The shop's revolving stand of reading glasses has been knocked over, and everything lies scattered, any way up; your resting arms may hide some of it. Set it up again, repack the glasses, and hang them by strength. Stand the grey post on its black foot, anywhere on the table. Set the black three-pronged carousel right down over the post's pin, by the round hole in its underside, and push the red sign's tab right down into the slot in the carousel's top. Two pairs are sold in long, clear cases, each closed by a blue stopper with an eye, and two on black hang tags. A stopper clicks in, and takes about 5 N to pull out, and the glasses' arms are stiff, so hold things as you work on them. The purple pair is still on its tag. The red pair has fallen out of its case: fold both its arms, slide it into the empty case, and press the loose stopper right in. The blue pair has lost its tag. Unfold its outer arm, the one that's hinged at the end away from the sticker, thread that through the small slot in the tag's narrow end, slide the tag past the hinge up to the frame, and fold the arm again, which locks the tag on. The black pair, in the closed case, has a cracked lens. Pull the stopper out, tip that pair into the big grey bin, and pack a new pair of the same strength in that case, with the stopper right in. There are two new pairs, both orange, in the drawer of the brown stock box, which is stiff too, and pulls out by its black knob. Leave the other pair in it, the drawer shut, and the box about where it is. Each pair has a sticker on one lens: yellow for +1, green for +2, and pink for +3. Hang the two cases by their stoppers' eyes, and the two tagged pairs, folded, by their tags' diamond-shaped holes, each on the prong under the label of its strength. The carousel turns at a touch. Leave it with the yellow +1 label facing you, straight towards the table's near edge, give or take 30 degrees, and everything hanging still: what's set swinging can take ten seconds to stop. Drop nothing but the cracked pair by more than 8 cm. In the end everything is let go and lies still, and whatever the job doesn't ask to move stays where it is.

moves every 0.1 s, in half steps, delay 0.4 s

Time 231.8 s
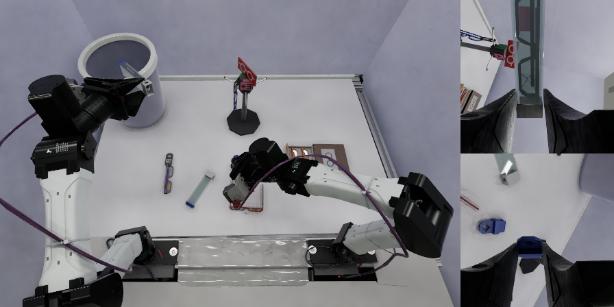C561 R502681343431567528447428545028 L443607361526523594500403524030

R530530522488520467490 L432528561487468509490
R530528524488520467490 L431528571489466511490
R532530520486518467490 L433526573491466511490
R532530520485518465490 L433522575493466511490
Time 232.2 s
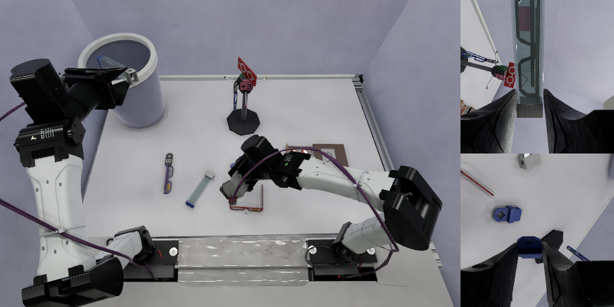C561 R506686344445579528441440554028 L434607367511532594499405532030

R525522516490514473490 L448510558499472510490
R529524518490516473490 L450506560501474510490
R533524518490518471490 L450502564503472510490
R532526524488520469490 L443498576503470510490
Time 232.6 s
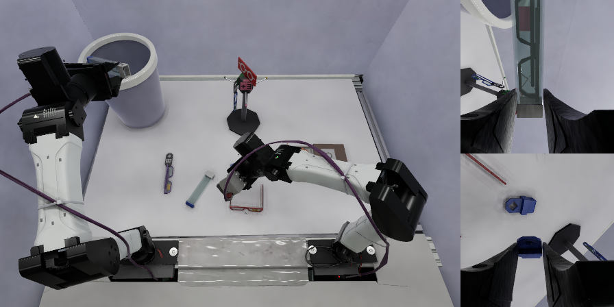C561 R509690346457586527438450561028 L425612376496539592497408539030

R528520522490516475490 L455498565503474508490
R534522520490516473490 L453504566501474508490
R539522519488518471490 L451504566501472510490
R538524523488520467490 L443502574503468512490
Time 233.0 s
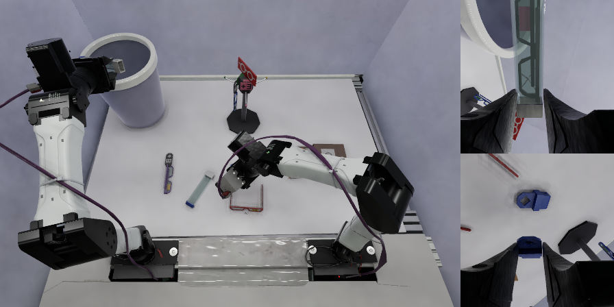C561 R512694347471593524436462567028 L416616386482543588495410543030

R534522522490516473490 L454504559503474510490
R539524517490518471490 L452510560501474508490
R541524515488518469490 L450506562501472508490
R540524521488520467490 L443500572501468510490
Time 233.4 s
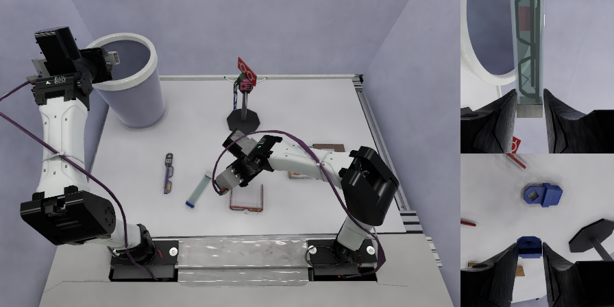C561 R515697349483596521437473573028 L409618396470545584493411545030

R535522519490516471490 L456508557499474508490
R541522515488516469490 L456522553494472506490
R541520511488514471490 L457526545492474507490
R537518513490514473490 L457518547492472507490
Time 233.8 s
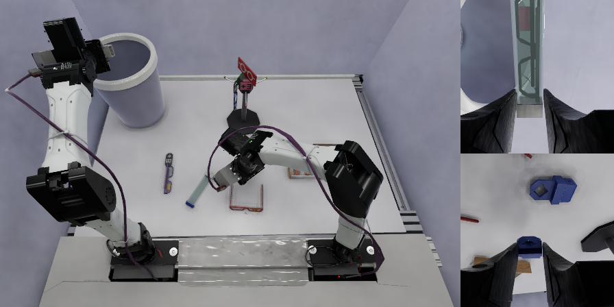C561 R517700350493598518440481578028 L403620404460544580491411545030

R537518511490514473490 L463522543492476507490
R537516509490512475490 L470526530490478505490
R529518508493508480490 L483524513490486503490
R527520508495506486490 L490516501492490503490
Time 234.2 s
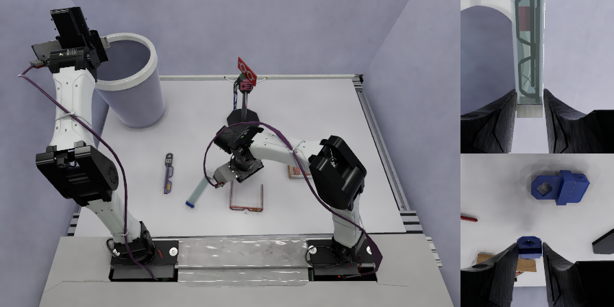C561 R520704352506599514444492582028 L395622415449543574488411544030

R525522506495504488490 L498510494494494502490
R523524506495504490490 L500508496496494502490
R524526504495502488490 L502506496
R524528504495502488490 L502506498
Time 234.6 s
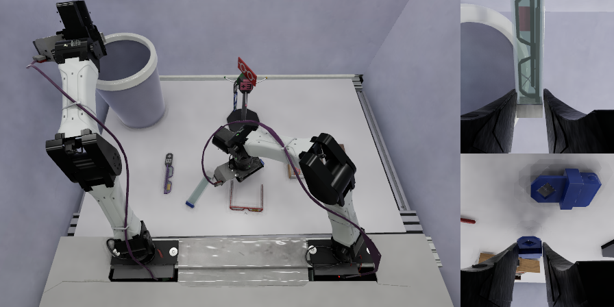C561 R521706353511599511446496584028 L392624420443544570486412545030

R524530502495502488490 L502506498
R524532502495502488490 L502506498
R526534500495502488490 L498504500
R526532500495502488490 L498504500
